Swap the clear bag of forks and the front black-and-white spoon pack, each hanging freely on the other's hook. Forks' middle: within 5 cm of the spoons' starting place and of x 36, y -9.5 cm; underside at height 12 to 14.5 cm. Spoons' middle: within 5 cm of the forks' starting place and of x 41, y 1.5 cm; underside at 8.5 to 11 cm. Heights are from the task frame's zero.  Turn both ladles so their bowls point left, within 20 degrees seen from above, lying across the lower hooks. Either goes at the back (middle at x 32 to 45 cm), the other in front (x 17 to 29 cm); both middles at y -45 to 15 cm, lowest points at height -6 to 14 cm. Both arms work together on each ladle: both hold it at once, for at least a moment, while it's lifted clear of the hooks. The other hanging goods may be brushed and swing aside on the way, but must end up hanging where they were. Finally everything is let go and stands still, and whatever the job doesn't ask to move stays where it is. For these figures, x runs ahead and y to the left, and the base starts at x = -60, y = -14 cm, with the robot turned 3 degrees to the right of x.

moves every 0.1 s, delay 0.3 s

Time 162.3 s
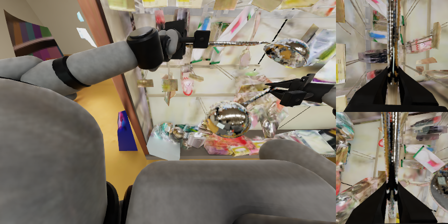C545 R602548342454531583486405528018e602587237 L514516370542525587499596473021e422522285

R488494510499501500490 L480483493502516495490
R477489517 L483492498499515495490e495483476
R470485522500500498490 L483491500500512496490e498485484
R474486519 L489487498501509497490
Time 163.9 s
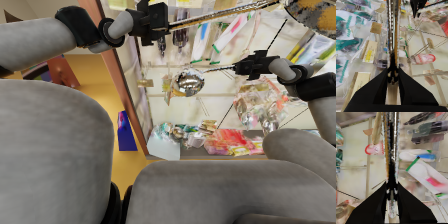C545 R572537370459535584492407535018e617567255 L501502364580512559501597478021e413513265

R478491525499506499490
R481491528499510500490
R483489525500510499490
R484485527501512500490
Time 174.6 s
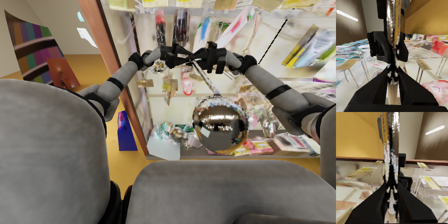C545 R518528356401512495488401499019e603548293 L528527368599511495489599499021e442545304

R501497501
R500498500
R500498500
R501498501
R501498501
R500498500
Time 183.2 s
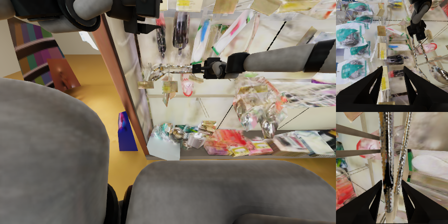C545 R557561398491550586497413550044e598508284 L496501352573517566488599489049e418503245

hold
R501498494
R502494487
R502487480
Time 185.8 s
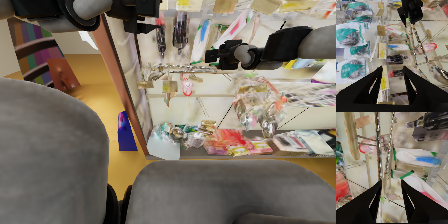C545 R560539377487543589494410543044e604498259 L496501352573517566488599489049e418503245

hold
hold
hold
hold
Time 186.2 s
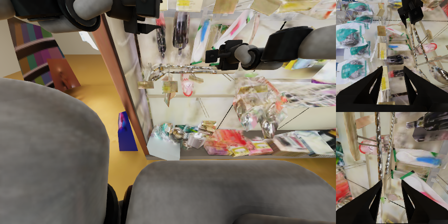C545 R560539377487543589494410543044e604498259 L496501352573517566488599489049e418503245

hold
hold
hold
hold
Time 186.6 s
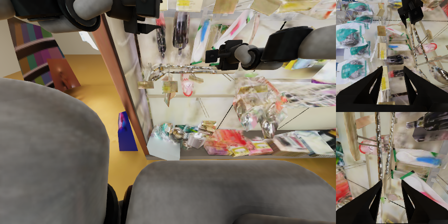C545 R560539377487543589494410543044e604498259 L496501352573517566488599489049e418503245

done
